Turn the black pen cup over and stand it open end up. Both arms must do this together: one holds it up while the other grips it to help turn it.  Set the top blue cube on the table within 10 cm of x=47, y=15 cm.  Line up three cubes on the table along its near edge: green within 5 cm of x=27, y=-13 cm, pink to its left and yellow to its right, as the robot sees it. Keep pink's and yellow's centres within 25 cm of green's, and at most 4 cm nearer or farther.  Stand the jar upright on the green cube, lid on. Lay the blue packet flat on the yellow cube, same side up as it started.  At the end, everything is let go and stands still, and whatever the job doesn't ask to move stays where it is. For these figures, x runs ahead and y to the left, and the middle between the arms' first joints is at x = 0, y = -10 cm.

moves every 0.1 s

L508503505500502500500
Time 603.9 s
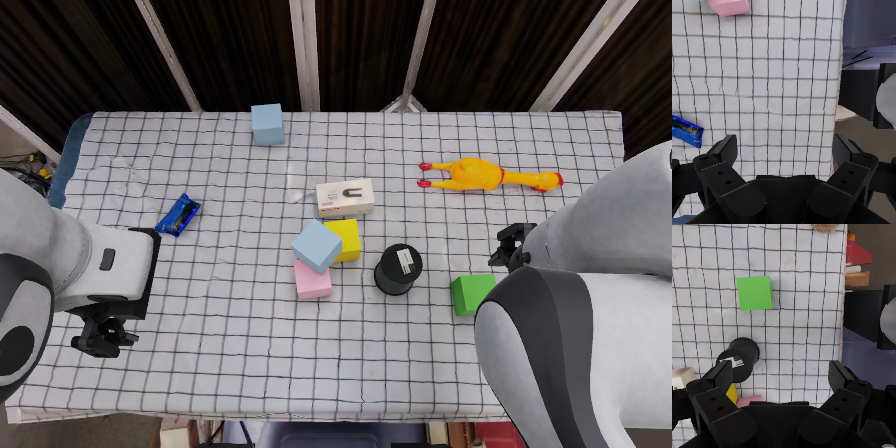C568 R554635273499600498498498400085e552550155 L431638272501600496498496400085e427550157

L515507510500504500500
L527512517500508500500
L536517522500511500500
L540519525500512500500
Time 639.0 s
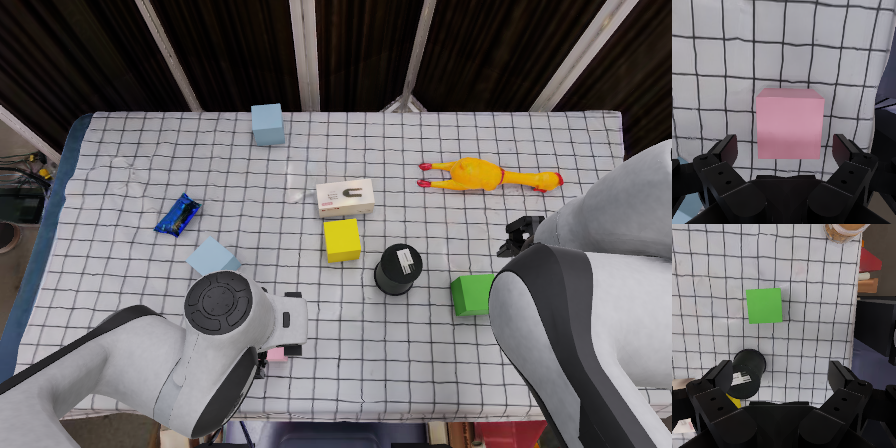C568 R561642279498600498500498400085e553547163 L466688267498600500503500400085e433542194

R526543524500495499500 L479474525500490498500
R523546521500496498500 L474485532499487498500
R521549519500496498500 L471493536499486498500
R519550517500496498500 L471499538499485498500
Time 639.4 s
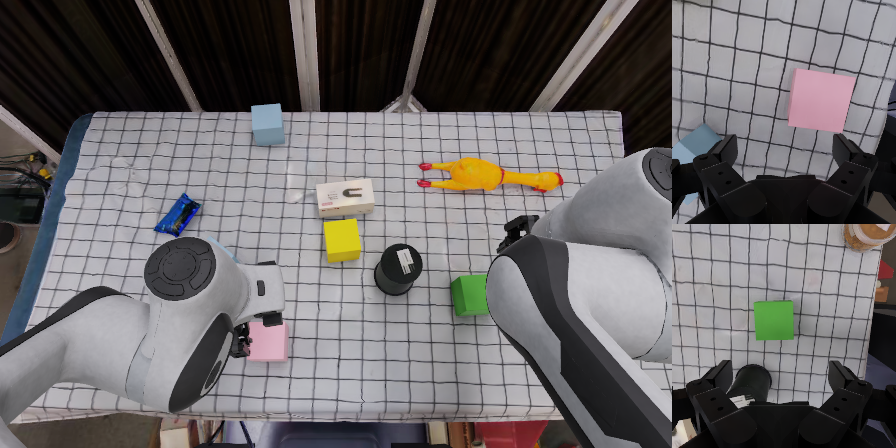C568 R568656284499600498503498400085e554543177 L457680276499600502517502401085e431542191

R514537512500497499500 L481503528499490499500
R511538509 L481507529498489499500
R510540508 L481509531498488499500
R509546508 L476510537498485499500
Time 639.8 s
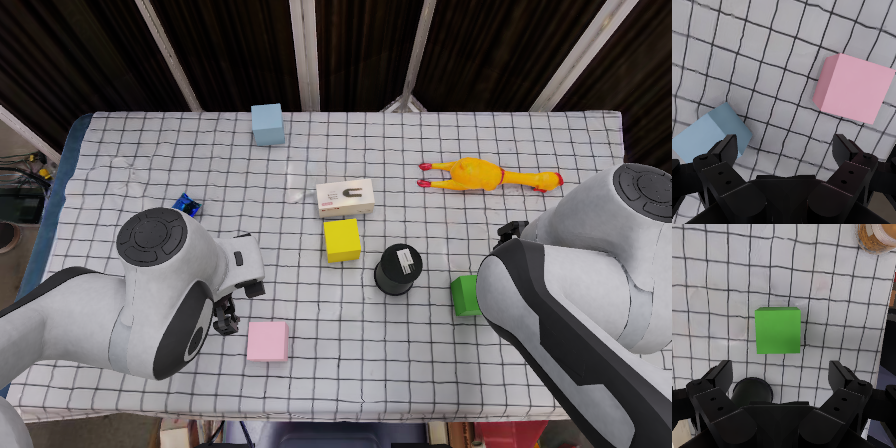C568 R570667286499600498504498400085e555542187 L450679285500600502529502404085e431542196

R508537506 L482510530498489499500
R506538505 L480511532498488500500
R505539505 L480512533498487500500
R504543504 L476511538498485500500
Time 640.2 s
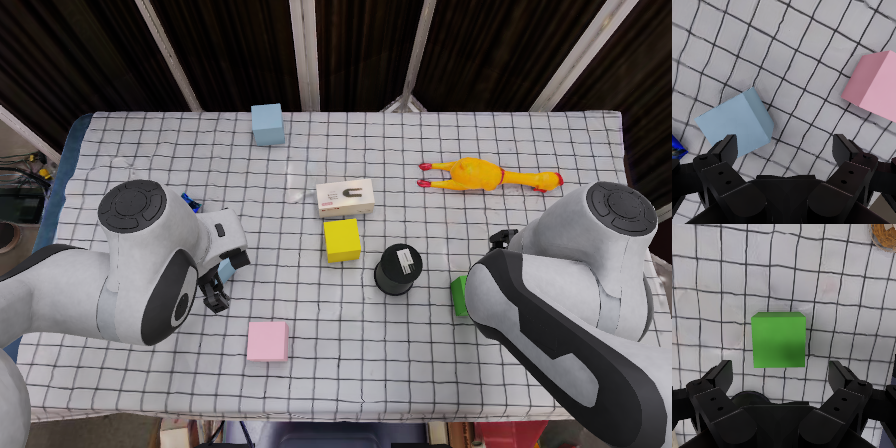C568 R571677287499600498504498400085e556542196 L443680293499600502542502409085e431543204

R504534503 L482511530498489499500
R503529503 L480512532498489499500
R502523504 L478512534499487499500
R502521505 L475512539499485500500
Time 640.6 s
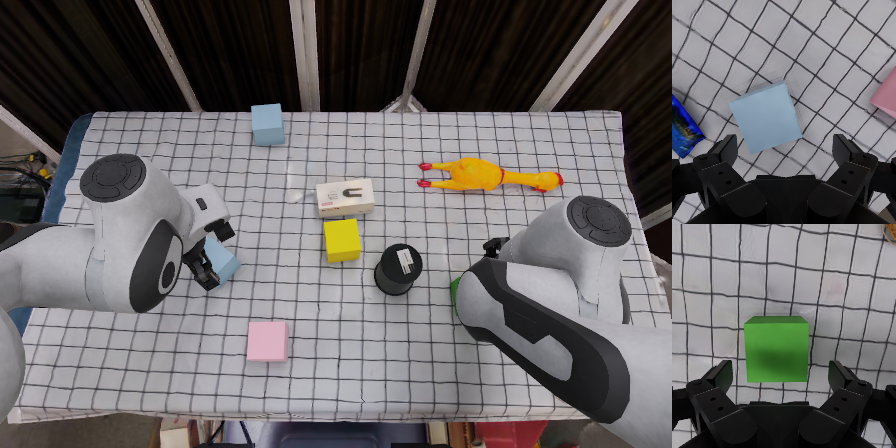C568 R571685286500600497505497400085e556543204 L437680301500600501552501415085e430544210

R502516505 L481512531499489500500
R501512504 L480513532498489500500
R501507504 L479514534498488499500
R501504504 L475514539498485499500
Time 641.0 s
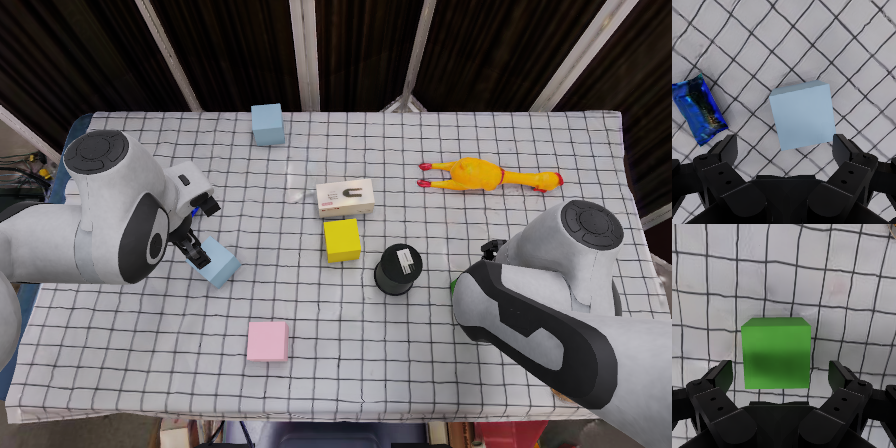C568 R571688286500600497505497400085e557543207 L429681311499600501564501423085e428546218

R501503505 L480513531499489499500
R501503505 L480515533499488499500
R501503503 L479516534499487499500
R500503502 L477517539498486499500
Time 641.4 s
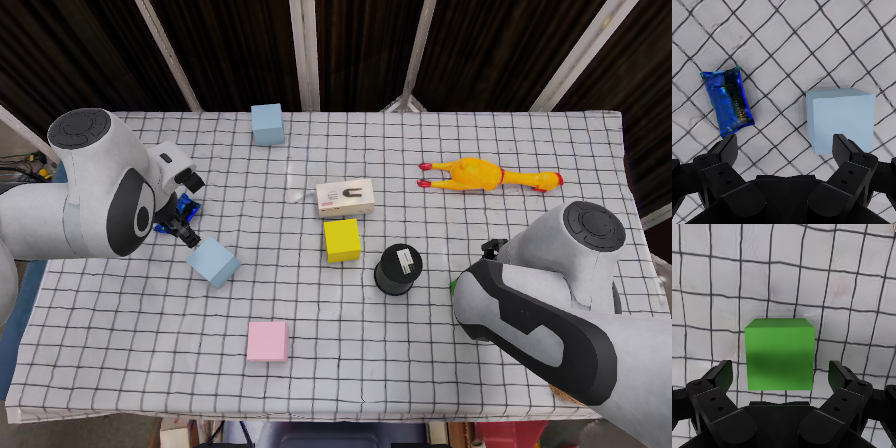C568 R572689287499600498505498400085e557544208 L422682319499600502574502433085e427549225

R500502501 L482516532498489499500
L484519531499490499500
L487521528499491499500
L488521526499491498500
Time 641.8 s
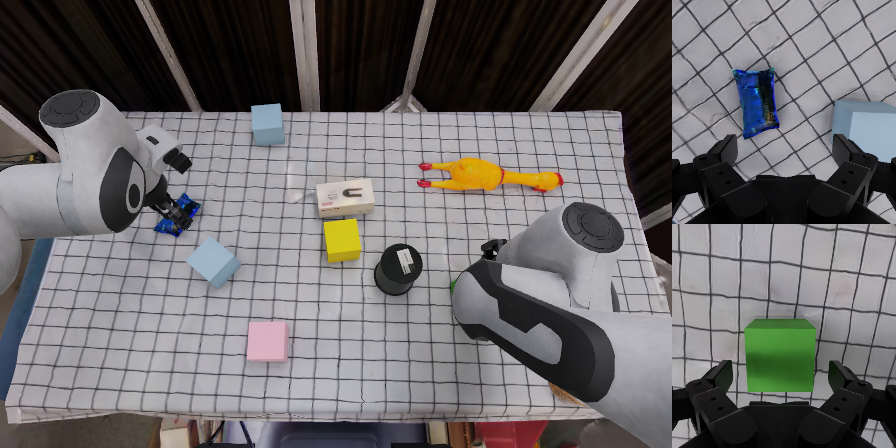C568 R572689287499600498506498400085e557544208 L416684327498600501580502441085e425552231

L489520524499492498500
L491519522499493498500
L494517518499494498500
L498517514499496498500
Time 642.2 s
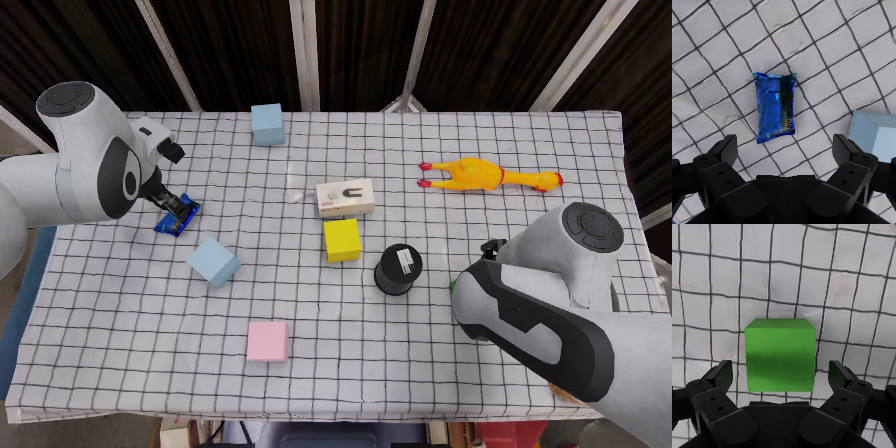C568 R572689287499600498506498400085e557544208 L412686332498600501584502446085e424555236

L499518512499497498500
L500519510499497498500
L500519509499497498500
L499520509500497498500
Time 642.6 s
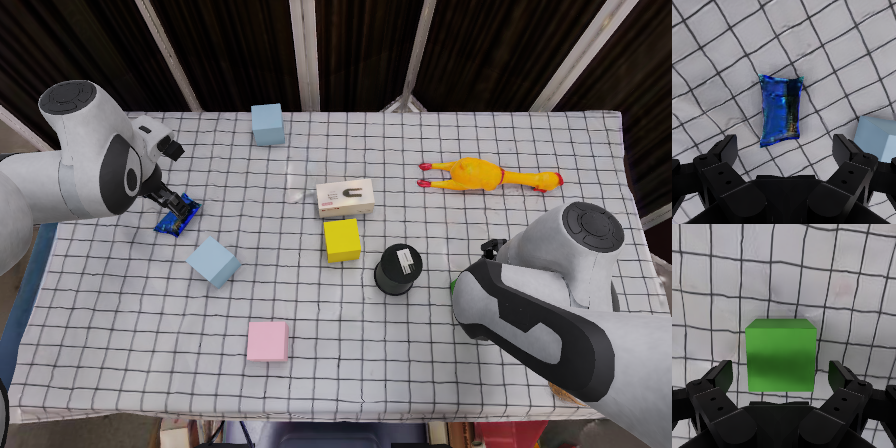C568 R572689288499600498506499400085e557544208 L411688333498600500585502448085e424556238

L500519509
L501516508
L502514508
L502512507
